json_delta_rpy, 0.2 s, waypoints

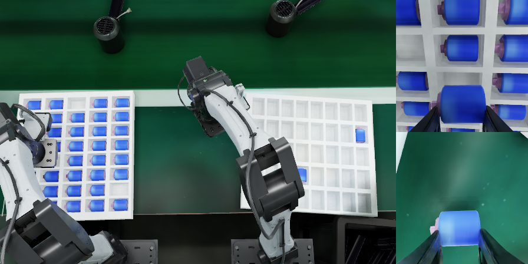R 338 -44 53, -3 -1 -100, -87 -49 4, 33. L 243 377 91, 8 7 -99, 3 -100 -7, 36. Camera 49 -9 1060, 26 0 -97, -1 -100 0

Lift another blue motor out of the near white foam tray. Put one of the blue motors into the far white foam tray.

{"right": {"position": {"x": 2.8, "y": 3.1, "z": 4.0}, "rotation": {"roll": 0.5, "pitch": -0.9, "yaw": 0.9}, "grip": 0.23}, "left": {"position": {"x": -2.7, "y": 2.8, "z": -6.7}, "rotation": {"roll": -0.9, "pitch": 0.8, "yaw": 0.2}, "grip": 0.25}}
